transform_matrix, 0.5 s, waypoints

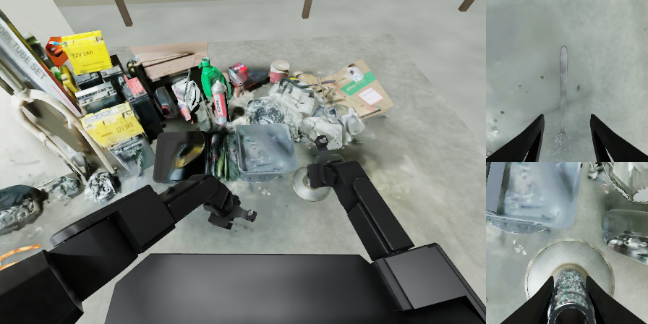R 552 -197 179, 49 10 -87, 21 -98 1, 34. L 440 69 60, -7 -20 -98, -95 33 0, 49. Base. Camera 218 24 780, 53 1 -85, 1 -100 0
right matrix: 0.846 0.210 0.490 0.552 0.185 -0.978 0.099 -0.197 0.500 0.007 -0.866 0.179; gripper: 0.034
left matrix: -0.319 -0.945 -0.073 0.440 -0.923 0.327 -0.205 0.069 0.218 0.003 -0.976 0.060; gripper: 0.049
base: 0.000 0.000 0.000

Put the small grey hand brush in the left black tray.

right matrix: 0.845 0.210 0.491 0.552 0.186 -0.978 0.098 -0.197 0.501 0.009 -0.866 0.180; gripper: 0.000
left matrix: -0.330 -0.940 -0.084 0.448 -0.919 0.340 -0.201 0.073 0.217 0.011 -0.976 0.013
base: 0.000 0.000 0.001
